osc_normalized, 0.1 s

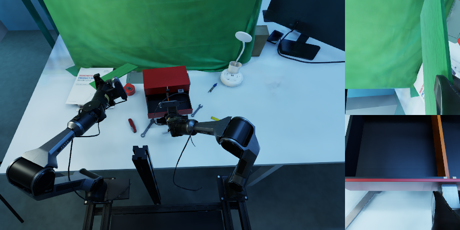R 315 -28 92, 67 8 -74, 12 -99 0, 16. L 375 237 279, 93 3 -35, -33 -27 -90, 4. Camera -199 -25 914, 54 -1 -84, -2 -100 0

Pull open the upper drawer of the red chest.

[-0.020, -0.002, -0.001, -0.001, -0.004, -0.003, 0.81, 0.000, 0.000, 0.000, 0.000, 0.000, 0.000, 1.00]
